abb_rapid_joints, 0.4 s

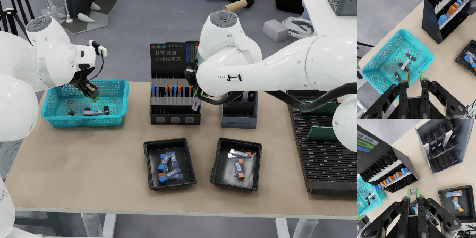R joints 31 20 6 -97 -9 136 69, 606 10 150, 31 13 -94, -40 -88 -25, 15. L joints -18 0 16 -128 -17 145 50, 605 365 136, 31 -20 -93, -63 -77 -4, 30. Camera -405 53 968, 74 2 -68, 3 -100 0
T_ROB_R: MoveAbsJ [31.0,20.2,5.5,-97.5,-9.2,136.4,69.3], vmax, fine, tool0;
T_ROB_R: g_MoveTo 15.4;
T_ROB_L: MoveAbsJ [-18.2,0.2,16.1,-127.7,-16.8,145.4,50.3], vmax, fine, tool0;
T_ROB_L: g_MoveTo 30.1;

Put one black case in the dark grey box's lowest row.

T_ROB_R: MoveAbsJ [33.6,16.6,2.0,-105.0,-21.6,143.4,70.6], vmax, fine, tool0;
T_ROB_R: g_MoveTo 0.0;
T_ROB_L: MoveAbsJ [-16.4,4.3,18.2,-122.1,-13.5,139.7,45.4], vmax, fine, tool0;
T_ROB_L: g_MoveTo 29.8;
